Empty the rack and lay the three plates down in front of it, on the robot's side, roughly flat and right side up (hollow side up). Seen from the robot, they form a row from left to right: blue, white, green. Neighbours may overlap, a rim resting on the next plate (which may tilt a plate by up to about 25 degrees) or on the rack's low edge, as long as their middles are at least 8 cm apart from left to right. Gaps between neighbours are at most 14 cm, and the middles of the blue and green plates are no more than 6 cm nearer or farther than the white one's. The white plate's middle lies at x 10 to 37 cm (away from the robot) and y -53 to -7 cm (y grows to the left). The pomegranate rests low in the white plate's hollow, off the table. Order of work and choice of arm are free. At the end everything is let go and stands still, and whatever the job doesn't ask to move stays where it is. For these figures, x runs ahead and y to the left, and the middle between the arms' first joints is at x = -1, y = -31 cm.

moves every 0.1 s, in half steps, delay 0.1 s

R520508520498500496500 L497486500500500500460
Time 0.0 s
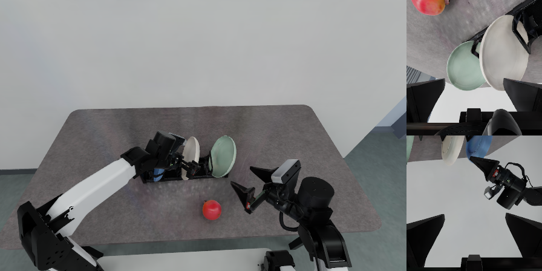C549 R527622319430522568428471436093 L489655350555573541426519565092

R543516540495500494500 L496472499500498500460
R531512528496498495500 L497474500500500500466
R528510523496496489500 L484482501498498499485
R539510534493496482500 L473484500497496498494
R550520547487498480500 L468480499
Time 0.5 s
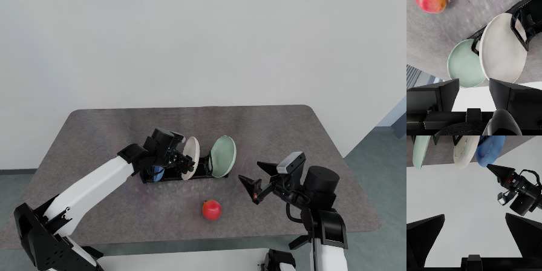C549 R537626328434531569425474440093 L486651351554573541425520563045

R549522544487498480500 L464488498498496496500
R550520543488498479500 L460498497498496496500
R550520543488498479500 L457502498496496495500
R554522545487500478500 L460502500498498496500
R555520546487500478500 L460504500498498496500
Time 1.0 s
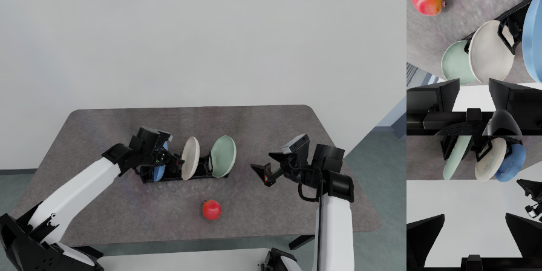C549 R548630338440547565421478443093 L478650350554573542423522560045

R554520545487500478500 L461506498499498494500
R556522545485500476500 L461506498499496494500
R556522545484500478500 L462504501499496494500
R555522544486500479500 L462504501
R555522544486502479500 L463508500499498494500
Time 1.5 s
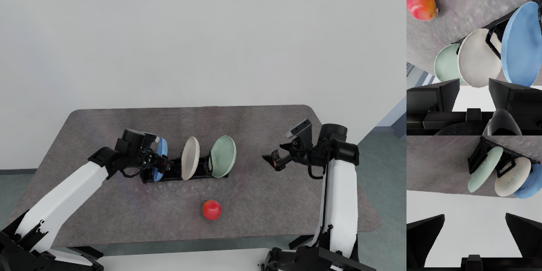C549 R562636351452566558417487446093 L466653350554572543421526556045

R557522548486502479500 L463508500499498494500
R555522546486502479500 L464508501499498494500
R555524544484502481500 L463510502499498494500
R555522544484502481500 L465512504499498494500
R552520541486502482500 L468512503499498494500
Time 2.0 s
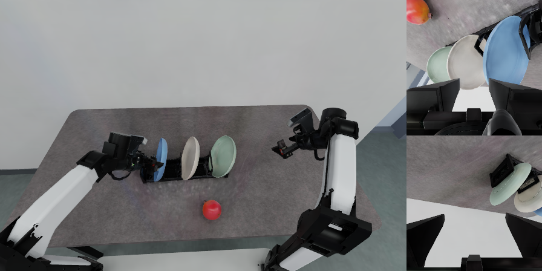C549 R574640362465578552415495448093 L458656350555571543420529553045

R534516525488500489500 L480506503
R527512518490500493500 L494506505
R526512519494500495500 L502508507
R527514520495500496500 L501512508501500498500
R522512517494500498500 L501510508
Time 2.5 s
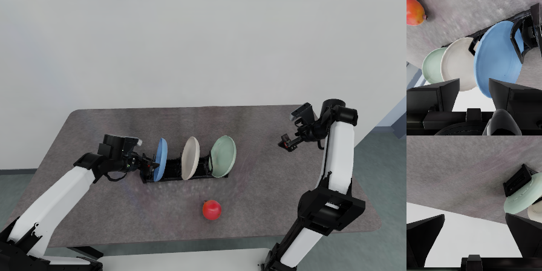C549 R582643369473584547414500449093 L454659351555571544420531552045

R518510513 L500506507
R513510510496500499500 L500506507
R513510510 L499506504500498497500
R512508511 L499506504
R512508511496500499500 L501504506
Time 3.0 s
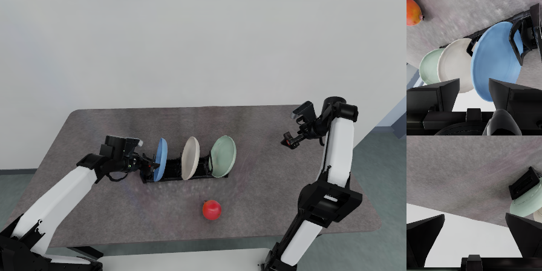C549 R586644373475586545414502449093 L454661352555571544420531551045

R511508508 L501504506
R505508504
R502506501
R500506500
R500506500
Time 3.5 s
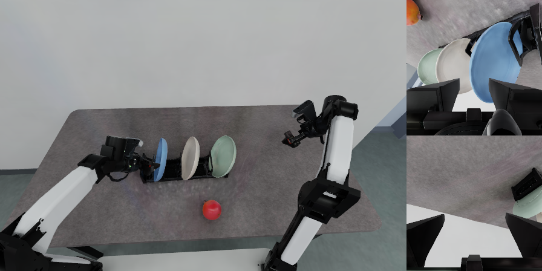C549 R587644374476586544414502449093 L454662353555571544420531551045

R500506500
R500506500
R500506500
hold
hold
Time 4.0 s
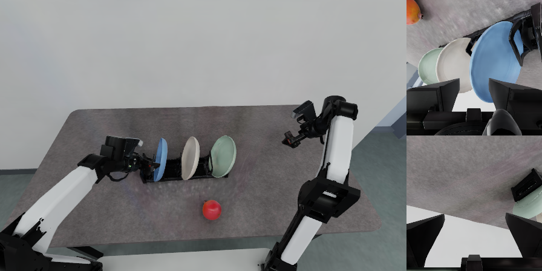C549 R588645374476587544414501449093 L454662353556570544420531551045

hold
L516516509502502491500
L532532517502506481500
L534530521502506484489
L528516519503502492489
L517502510504500498461
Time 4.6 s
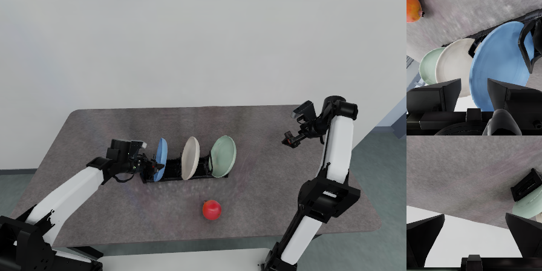C549 R588645374475587543414501449093 L459667356563565543424538553035

L506502505503500500466
L499502502502500501481
L495502504
L495502504
L495502504
L498488503
L500474503
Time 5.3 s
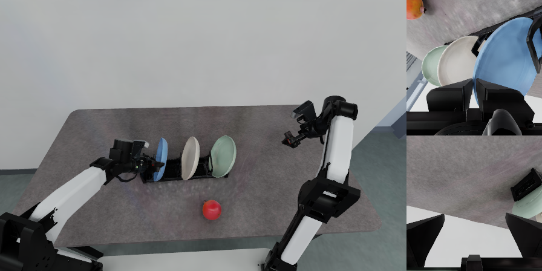C549 R588645374475587543414501449093 L461667356564564542425539554006

L506446499
L511422496
L512412484
L511414476
L507448480
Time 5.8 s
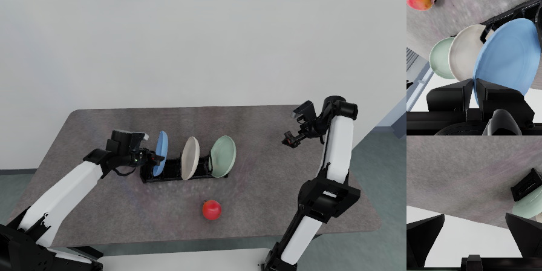C549 R588645374475587543414501449093 L463654355563565543425537554006

L502478491
L504494495
L505492496
L504492498
L507490498
L507492498
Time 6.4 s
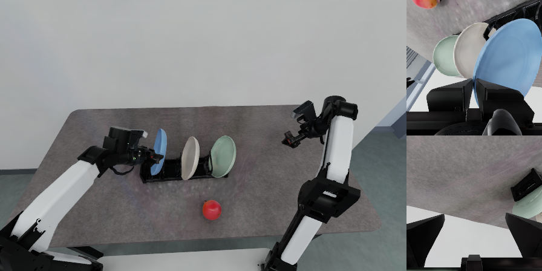C549 R588645374475587543414501449093 L463650353561566543423537553005

L504492498
L503492500
L502494501
hold
hold
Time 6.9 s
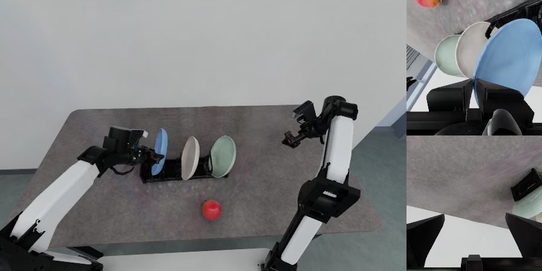C549 R588645374475586543414501449093 L463649353562565543424537553005

hold
L496498472501500506496
L492496441502502511496
L480514427501506526496
L469536432501510536496
L458552439500510543496
L456554442502512544496
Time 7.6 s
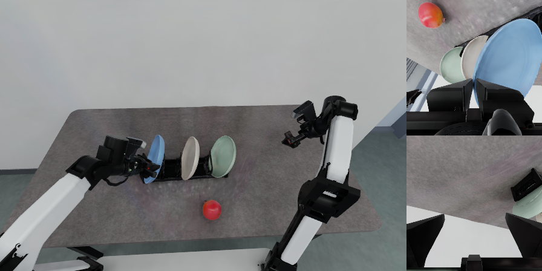C549 R588645374475586543414501449093 L459651339553574542422523559005

L454556448502512544496
L452556451502512544496
L450558453502512544496
L449558454503512542496
L450558457505512544496
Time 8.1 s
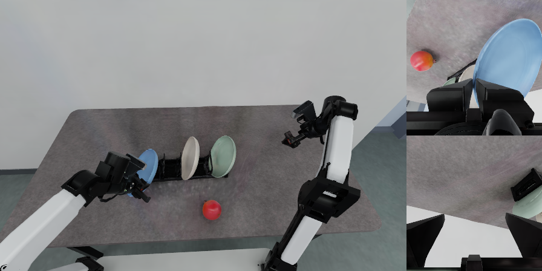C549 R588645374475586543414501449093 L451661328535585540425499566005

L450556457505512544496
L448558459504512545496
L447558460502510544496
L447558460504510545496
L448558463505510544496
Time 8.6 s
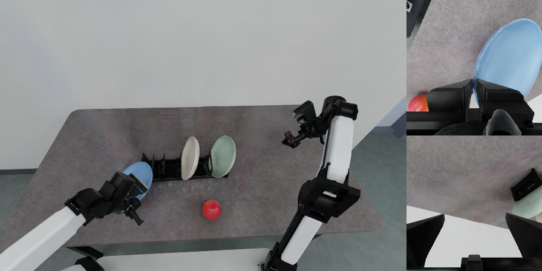C549 R588645374475586543414501449093 L440675318509591541438473574005

L448560463505510544496
L448560466505510544496
L452560471506510542496
L456556475507508538496
L465542484506504529496
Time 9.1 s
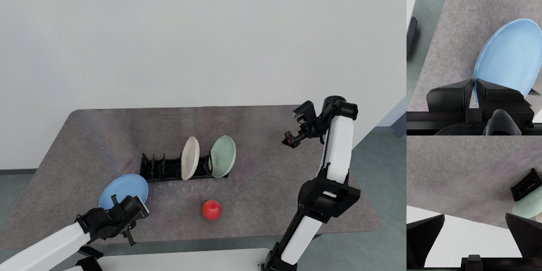C549 R588645374475586543414501449093 L432688310489590543456457579005

L473536492506500519496
L480534497504498511496
L482534497504498508496
L487528498504498508496
L486522499504498508496
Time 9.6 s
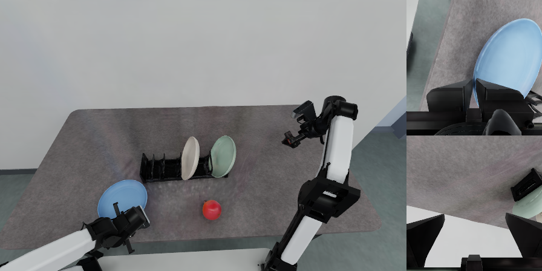C549 R588645374475586543414501449093 L429697307482588544461452579005

L486516499504498505496
L486514499502498507496
L484516498502498507496
L484516498502498507496
L484514498501498508496
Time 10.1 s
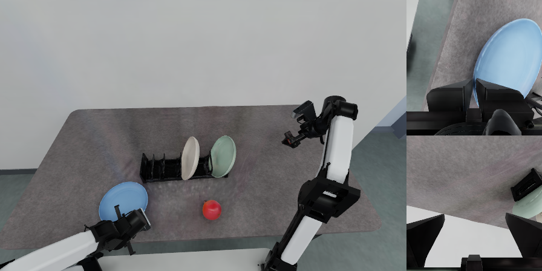C549 R588645374475586543414501449093 L429701307482588545461452579005

L486508499502498507496
L486504499502498507496
L486502499502498507496
L486500499502498507496
L486500499502498507496
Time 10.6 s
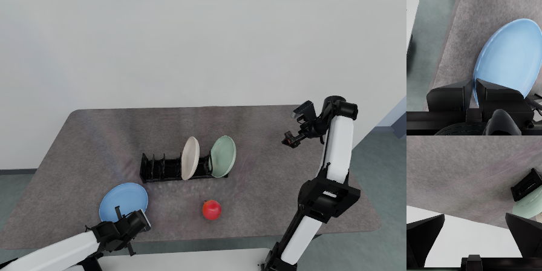C549 R588645374475586543414501449093 L429702307482588545461452579005

L486502499501498508496
L488502499501500508496
L491500498
L496500499
hold
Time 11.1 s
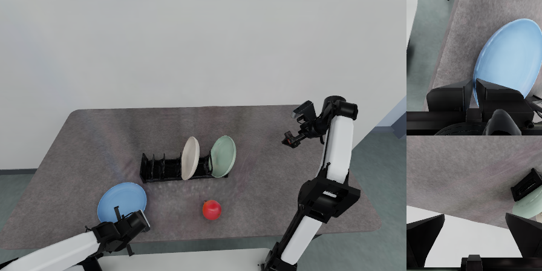C549 R588645374475586543414501449093 L427702307479587545463450578005

hold
hold
L500500500500500500526
L500500500500500500526
L504480491500500497518
L510462480
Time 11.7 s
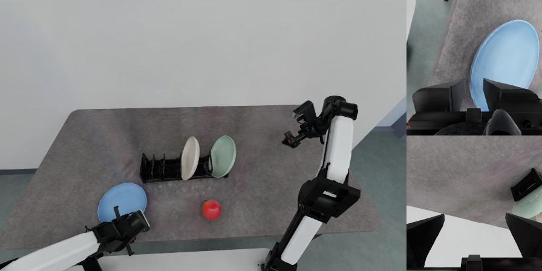C549 R588645374475586543414501449093 L427701307478586546463449578028

L521434486496498495515
L528416496494494491515
L544424518492492477508
L553444530490490467500
L560460537489492464500
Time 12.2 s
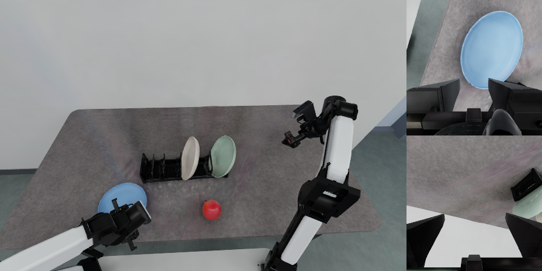C549 R588645374475586543414501449093 L434685309486588545455453576043

L562464541492494464500
L549476532493496472500
L550476533494496471500
L556474539494494468500
L549476534496496472500
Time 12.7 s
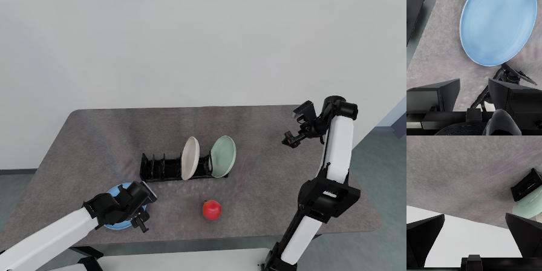C549 R588645374475586543414501449093 L445678318503591540441469574043

L551476536496496469500
L556474542495494466500
L552476537496494469500
L552478537496494469500
L556474542495494466500
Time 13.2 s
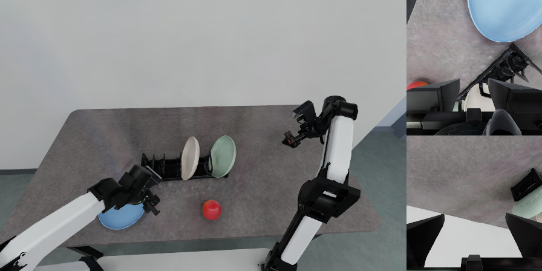C549 R588645374475586543414501449093 L455673327520590539431484571043

L550476537494496471500
L551476538496494469500
L558476543495494466500
L551478538497494470500
L553476540496496469500
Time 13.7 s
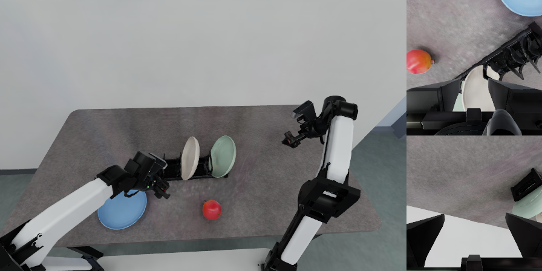C549 R588645374475586543414501449093 L466668337537585538425504566043

L558474546495494466500
L550478540497496470500
L550478540497494470500
L553478542496494469500
L552480541497496470500
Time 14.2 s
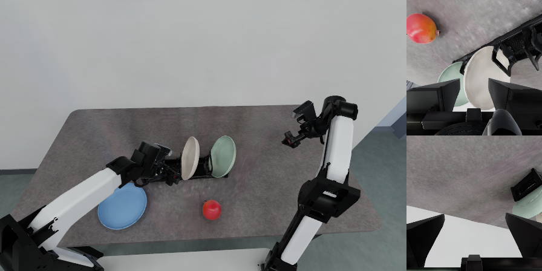C549 R588645374475586543414501449093 L476664346550578538423520561043

L545488534498498476500
L538494529498500483500
L535498524500500487500
L528498519500500490500
L526498515500502490500
